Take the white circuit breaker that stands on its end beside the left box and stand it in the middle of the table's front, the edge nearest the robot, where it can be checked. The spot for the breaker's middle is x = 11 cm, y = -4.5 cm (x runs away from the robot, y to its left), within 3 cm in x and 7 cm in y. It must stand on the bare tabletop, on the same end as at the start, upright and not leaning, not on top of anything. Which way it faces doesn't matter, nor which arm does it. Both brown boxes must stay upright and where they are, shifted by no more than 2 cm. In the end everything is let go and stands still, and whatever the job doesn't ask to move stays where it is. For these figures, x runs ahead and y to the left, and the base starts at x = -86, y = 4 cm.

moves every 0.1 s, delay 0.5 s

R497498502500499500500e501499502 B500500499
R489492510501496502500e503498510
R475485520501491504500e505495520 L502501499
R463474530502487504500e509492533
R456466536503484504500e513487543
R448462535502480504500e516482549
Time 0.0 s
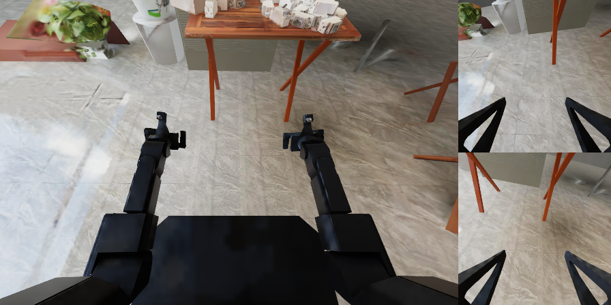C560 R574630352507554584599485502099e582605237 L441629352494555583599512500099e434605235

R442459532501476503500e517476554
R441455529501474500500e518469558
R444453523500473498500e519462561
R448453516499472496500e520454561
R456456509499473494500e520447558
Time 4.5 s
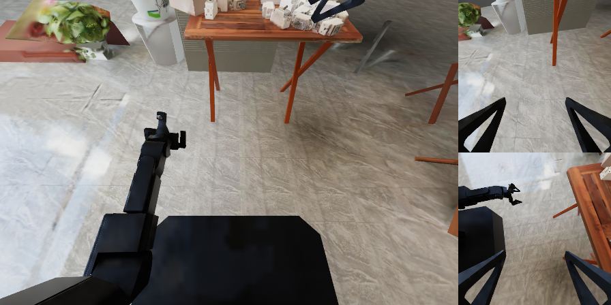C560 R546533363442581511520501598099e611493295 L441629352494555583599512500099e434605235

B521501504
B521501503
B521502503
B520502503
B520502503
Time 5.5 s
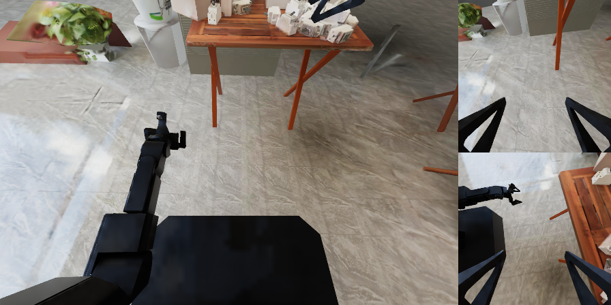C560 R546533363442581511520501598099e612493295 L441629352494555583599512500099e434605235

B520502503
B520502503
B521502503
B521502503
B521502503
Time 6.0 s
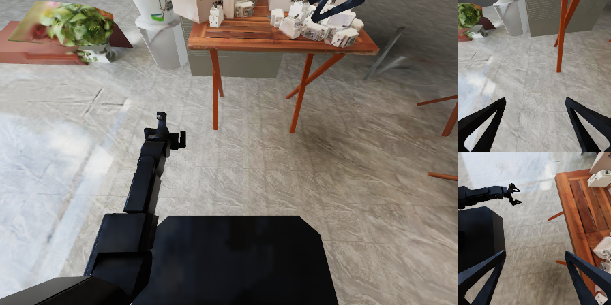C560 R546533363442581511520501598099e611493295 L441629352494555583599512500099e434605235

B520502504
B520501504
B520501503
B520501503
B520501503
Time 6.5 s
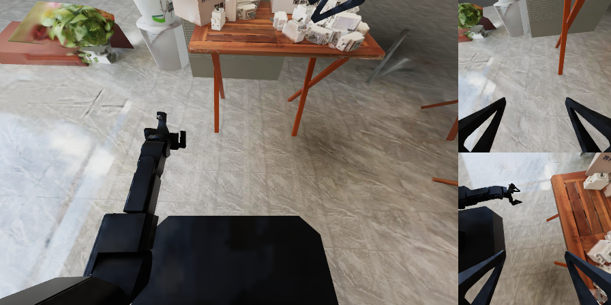C560 R546533363442581511520501598099e611493295 L441629352494555583599512500099e434605235

B520502503
B520502503
B520502503
B521502504
B521502504
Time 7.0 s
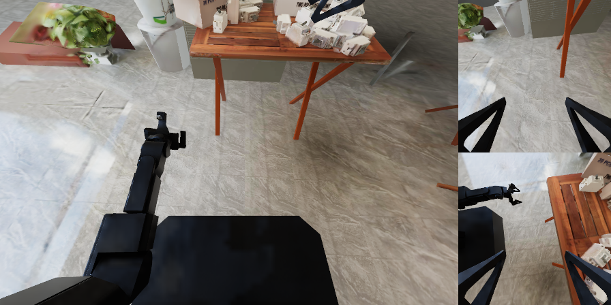C560 R546533363442581511520501598099e611493295 L441629352494555583599512500099e434605235

B521502503
B521502503
B520501503
B520501503
B520501503
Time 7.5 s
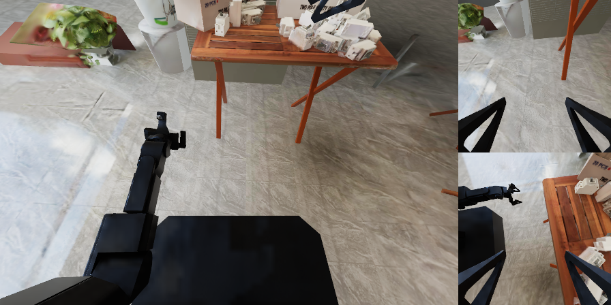C560 R546533363442581511520501598099e612493295 L441629352494555583599512500099e434605235

B520502503
B520502504
B520502504
B520502503
B520501503
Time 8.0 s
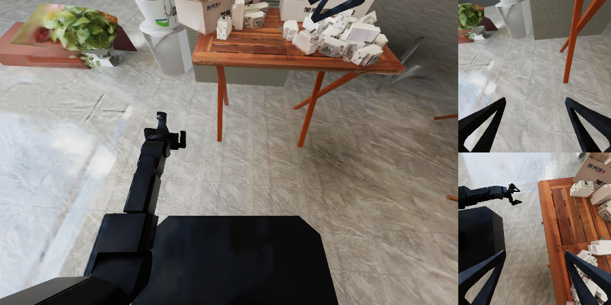C560 R546533363442581511520501598099e611493295 L441629352494555583599512500099e434605235

B520501503
B521501503
B521502503
B521502504
B521502504
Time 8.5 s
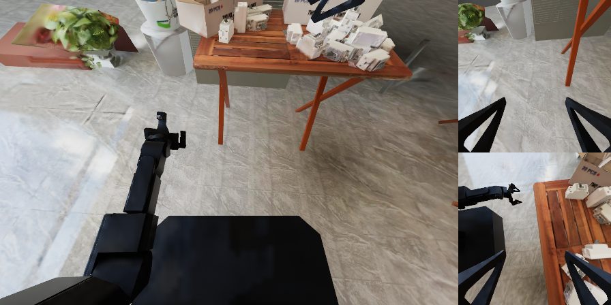C560 R546533363442581511520501598099e611493295 L441629352494555583599512500099e434605235

B520502503
B520502503
B520501503
B520501503
B520501503
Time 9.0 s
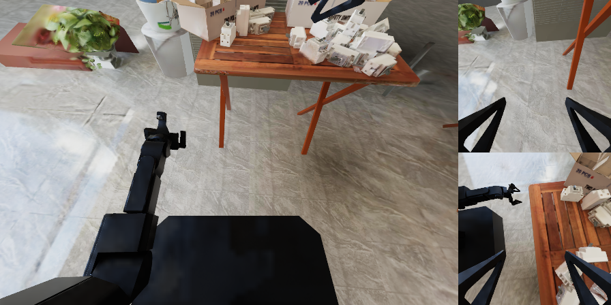C560 R546533363442581511520501598099e612493295 L441629352494555583599512500099e434605235

B520502503
B520502503
B520502504
B521502504
B521501503
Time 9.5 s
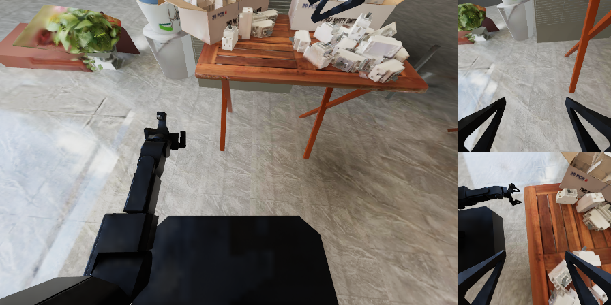C560 R546533363442581511520501598099e611493295 L441629352494555583599512500099e434605235

B521501503
B521501503
B520502503
B520502503
B520502504
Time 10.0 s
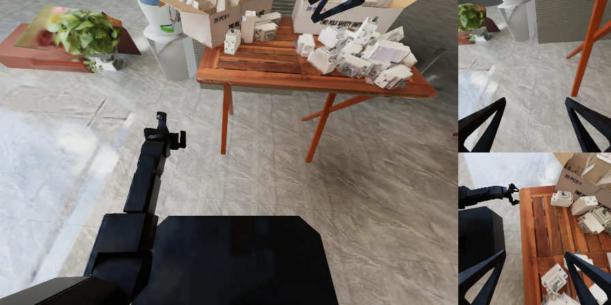C560 R546533363442581511520501598099e612493295 L441629352494555583599512500099e434605235

B520502504
B520501503
B520501503
B520501503
B520502503
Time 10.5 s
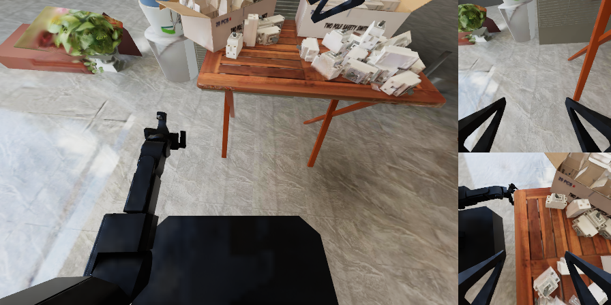C560 R546533363442581511520501598099e612493295 L441629352494555583599512500099e434605235

B521502503
B521502503
B521502503
B521501504
B520501504
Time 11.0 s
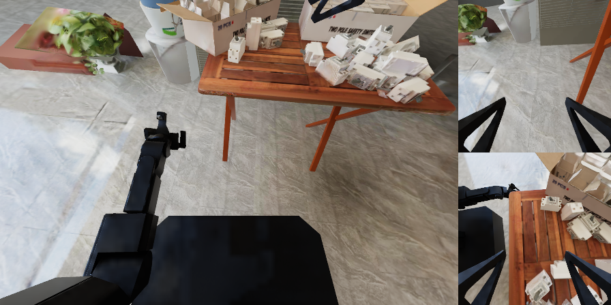C560 R546533363442581511520501598099e611493295 L441629352494555583599512500099e434605235

B520501503
B520502503
B520502503
B520502503
B521502503
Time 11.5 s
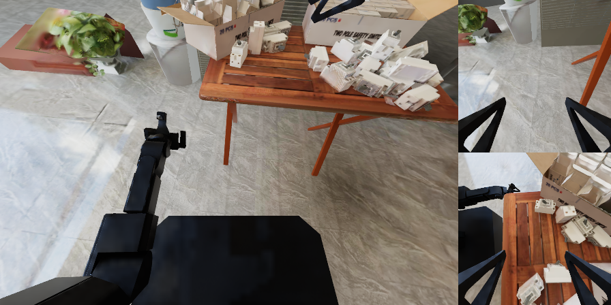C560 R546533363442581511520501598099e611493295 L441629352494555583599512500099e434605235

B521501504
B521501504
B521501503
B520502503
B520502503
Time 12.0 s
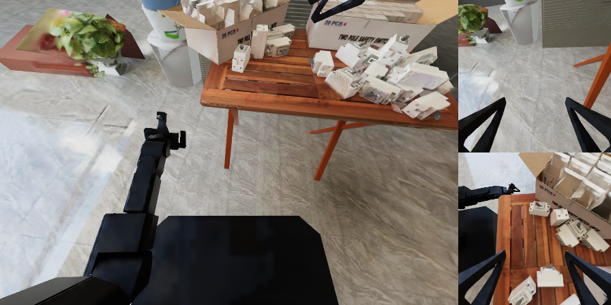C560 R546533363442581511520501598099e611493295 L441629352494555583599512500099e434605235

B520502503
B520502503
B520501503
B520501503
B520501503
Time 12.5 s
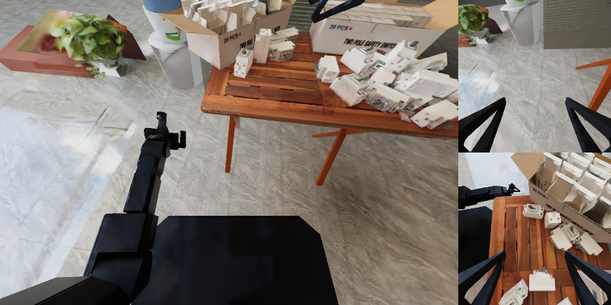C560 R546533363442581511520501598099e611493295 L441629352494555583599512500099e434605235

B521501504
B516502503
B511502502
B506501501
hold
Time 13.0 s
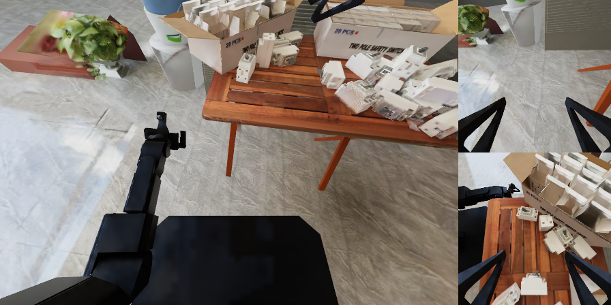C560 R546533363442581511520501598099e611493294 L441629352494555583599512500099e434605234

hold
hold
R490509507500497499473
R482516513500495499473
R479521518500496499485
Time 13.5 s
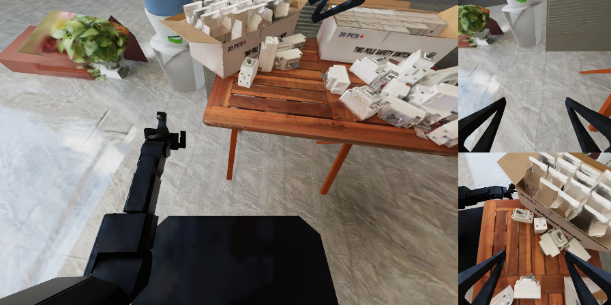C560 R546533363442581511520501598099e611493295 L441629352494555583599512500099e434605235

R483515512500497500500
R491511509
R493508508501500501500
R489510506500498501500
R488511504
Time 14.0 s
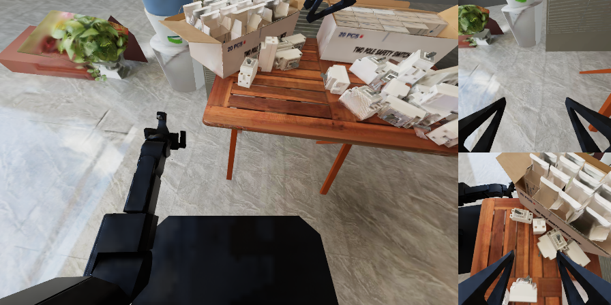C560 R542538366443582508514500599070e608494298 L441629352494555583599512500099e434605235

R490508505
R493505504
R493505505500499501500
R492506504
R491507505
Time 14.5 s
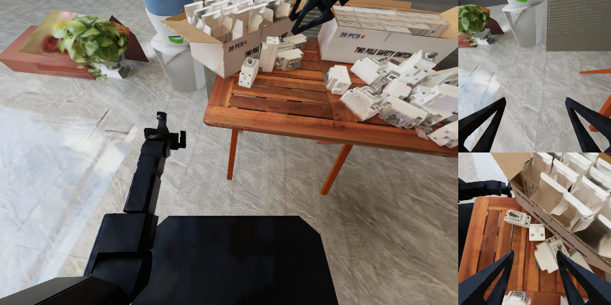C560 R538543368443582507511500599071e602497302 L441629352494555583599512500099e434605235

R494504503
R496501502
R496500502
R496500502
R497500502
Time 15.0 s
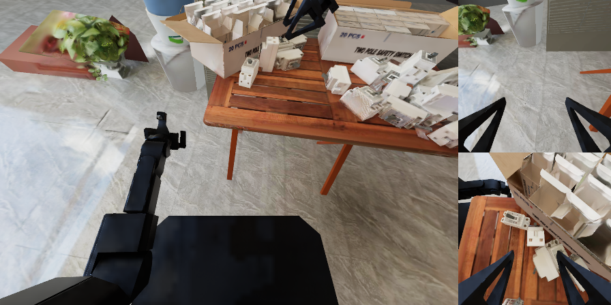C560 R536546369443582506510500599071e600499304 L441629352494555583599512500099e434605235

R497500502
R497500501
R498500500
hold
hold
hold
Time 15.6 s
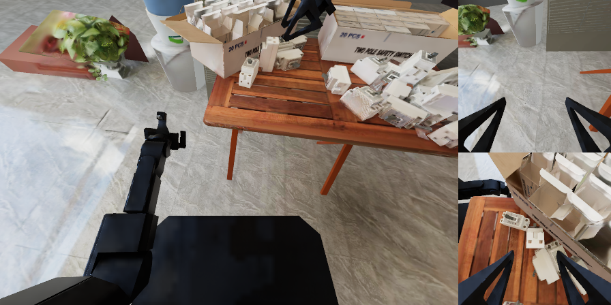C560 R536546370443582506510500599071e600500304 L441629352494555583599512500099e434605235

R496507500
R492513501
R488518499499498501500
R487518499
R489516501499499500488
R492515501500500500488
R494511502500501500488
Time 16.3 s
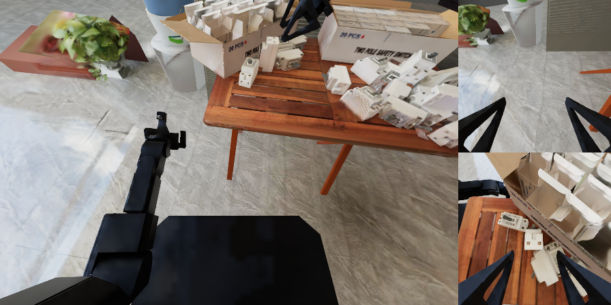C560 R535548370443582507511499599071e599501305 L441629352494555583599512500099e434605235

R496507499
R497502499500499500463
R498500499500499500465
R499499499500500500479
R499499500500500501487
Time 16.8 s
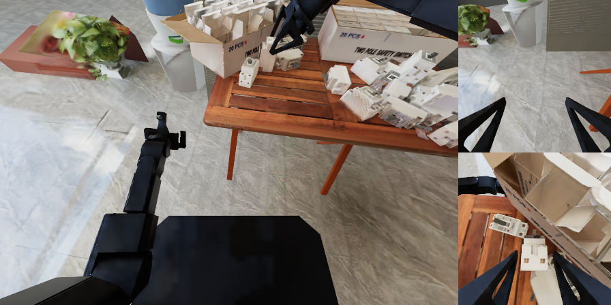C560 R530557371442582505509500600057e596505307 L441629352494555583599512500099e434605235

R499499499500500501487
R500499499500500500487
R500487499
R501474499
R504461497
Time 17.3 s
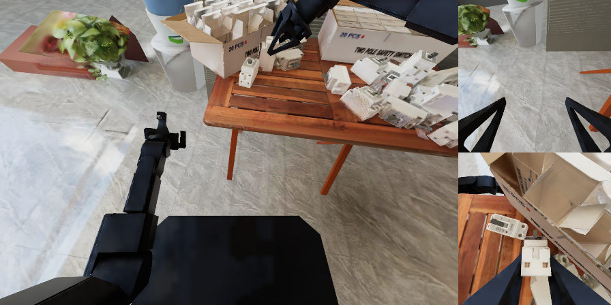C560 R529557370442581505509500600034e596506308 L441629352494555583599512500099e434605235

R507452495
R506471494
R509491498
R508504499
R507505499
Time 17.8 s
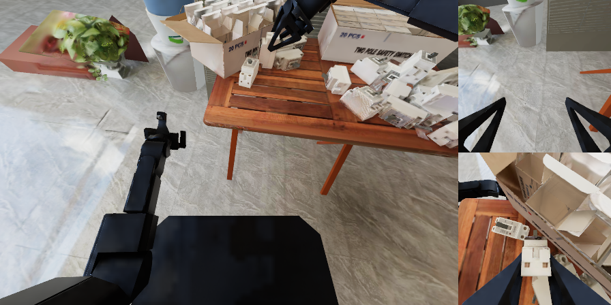C560 R529550370441581504510502600034e596504307 L441629352494555583599512500099e434605235

R506504499
R507503499
R506502499
R503501499
hold
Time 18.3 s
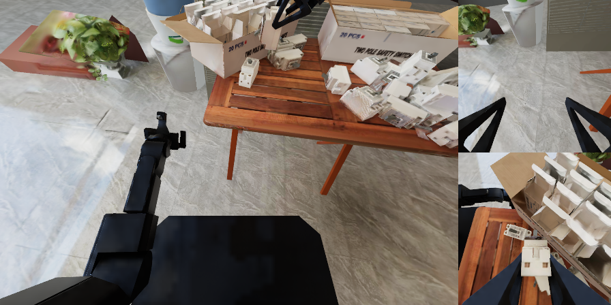C560 R528541369441580505508500600034e596498306 L441629352494555583599512500099e434605235

hold
hold
hold
hold
R507499487
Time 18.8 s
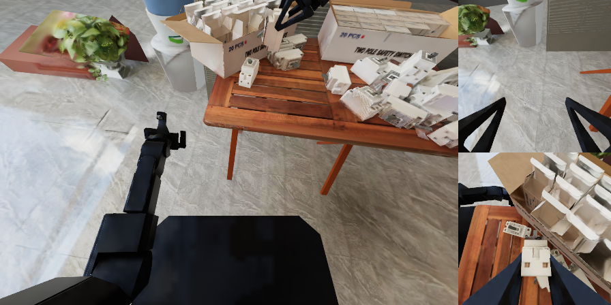C560 R530542369442581505509500600034e598498305 L441629352494555583599512500099e434605235

R515499474
R522498464
R522496465
R514495468
R513497467
R515498466
R517497467
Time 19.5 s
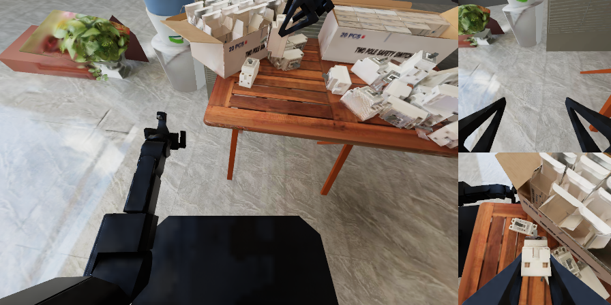C560 R535544361442581505511502599034e605498300 L441629352494555583599512500099e434605235

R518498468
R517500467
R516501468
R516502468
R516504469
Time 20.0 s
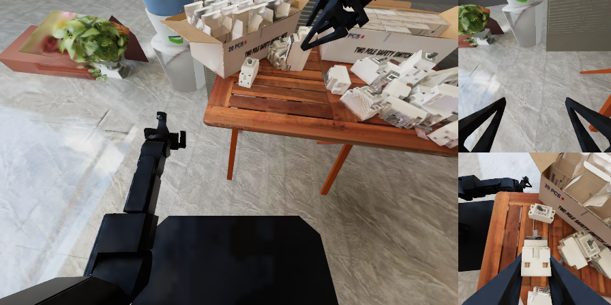C560 R544544346442581505510501600034e620498288 L441629352494555583599512500099e434605235

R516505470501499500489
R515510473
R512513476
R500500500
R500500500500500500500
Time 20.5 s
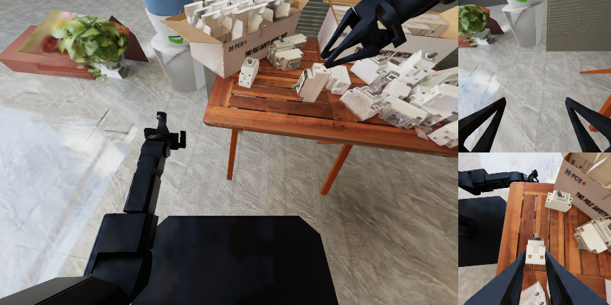C560 R552545331442581505509501600017e631499276 L441629352494555583599512500099e434605235

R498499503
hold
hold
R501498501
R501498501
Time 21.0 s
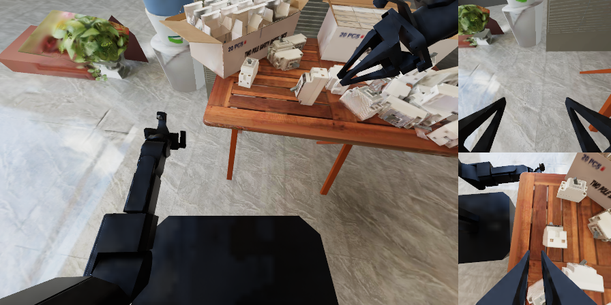C560 R557548324442581505509500600019e636501268 L441629352494555583599512500099e434605235

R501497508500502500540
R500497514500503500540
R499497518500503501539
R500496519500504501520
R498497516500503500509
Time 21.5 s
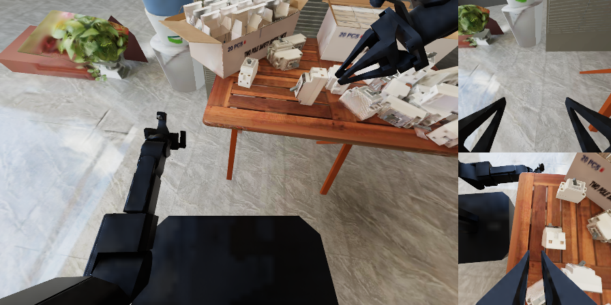C560 R557548324442581505509500600019e636501268 L441629352494555583599512500099e434605235

R497497513
R497497513500501500500
R497496514500502500500
R497496514
R497497511
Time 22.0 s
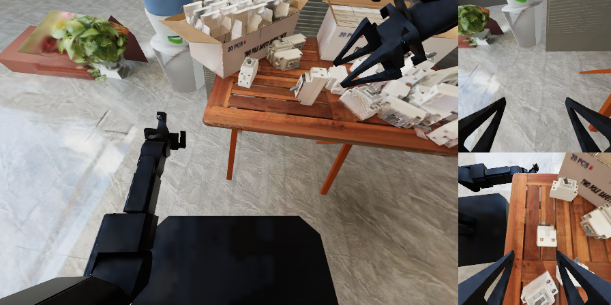C560 R558547329442581508514500599071e635501270 L441629352494555583599512500099e434605235

R497497508
R498497505
R498497505
R498497505
R498497504
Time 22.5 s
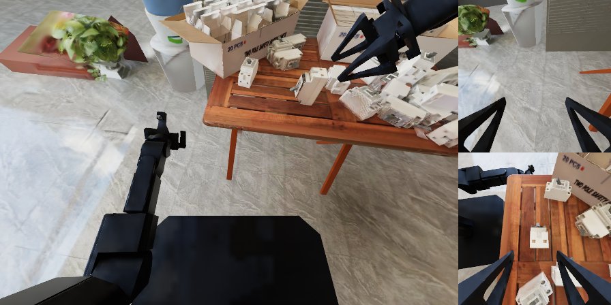C560 R557547332442581509516500599071e634500271 L441629352494555583599512500099e434605235

R498498502
hold
hold
hold
R496506501
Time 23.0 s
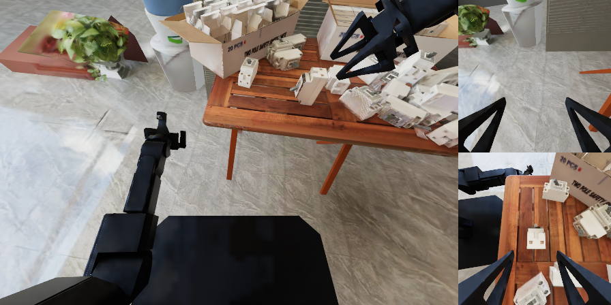C560 R557547333442581509516500599071e634500272 L441629352494555583599512500099e434605235

R492513502499501500500
R490518501
R489522498
R489521497499499500489
R489521497499499500489
R490517495499498500488
R491513493499498500495
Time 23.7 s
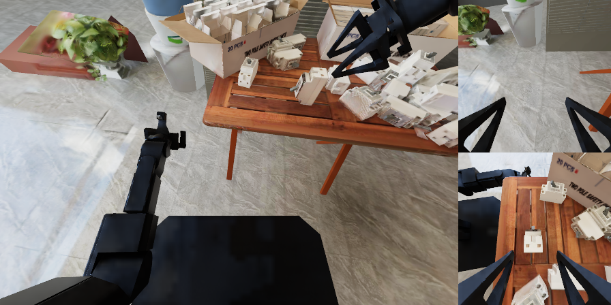C560 R555549335442581511518500598071e633501274 L441629352494555583599512500099e434605235

R494508493499498500462
R496506492499498500465
R496505494499498500478
R496504493499498500487
R496504494499498500487
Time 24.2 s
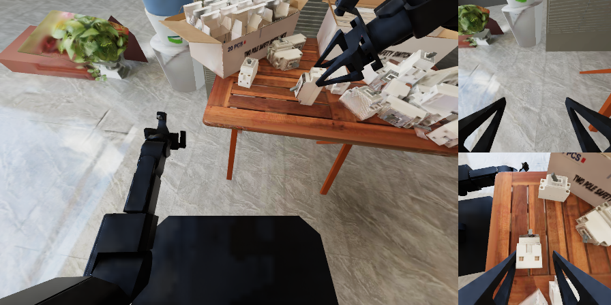C560 R552555337442581512519500598055e631503277 L441629352494555583599512500099e434605235

R497504494499498500487
R497498494
R498492494
R501484493
R505477494
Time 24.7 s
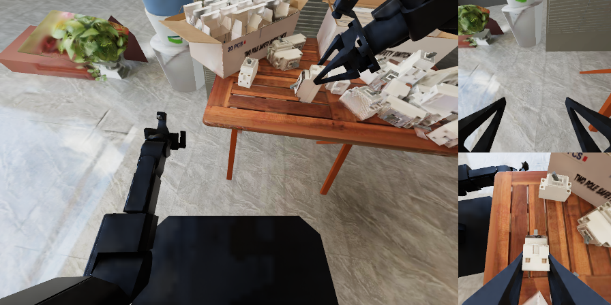C560 R552556336442581511519500598034e631503277 L441629352494555583599512500099e434605235

R506481497
R506490500
R507496500
R507496500
R507496501
R505496501
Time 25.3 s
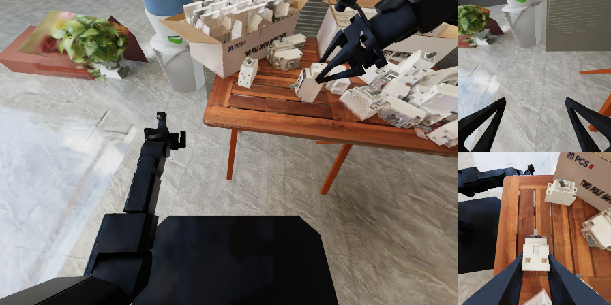C560 R550551333442581508515501599034e631502277 L441629352494555583599512500099e434605235

R502497501
R501498501
hold
hold
R507496489
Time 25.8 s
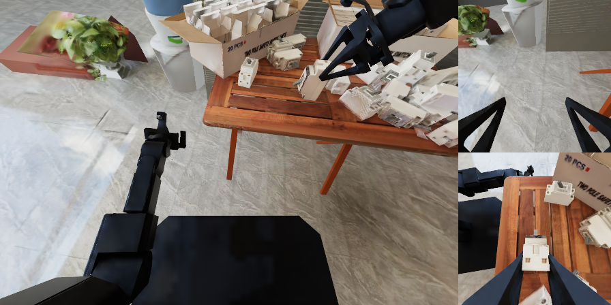C560 R552550333442581509517501599034e632502276 L441629352494555583599512500099e434605235

R514492478
R516495471501500499490
R512501474
R507504476
R504504485
R503508491
